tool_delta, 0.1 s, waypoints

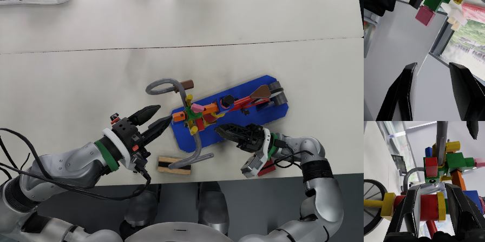R 83 699 85, -94 -19 27, 22 -97 9, 24. L -45 552 95, 74 29 60, -66 44 60, 30. Camera 862, -1 99 15, 100 1 0

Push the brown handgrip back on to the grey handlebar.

R500500500500500500499 L520482503507509518499
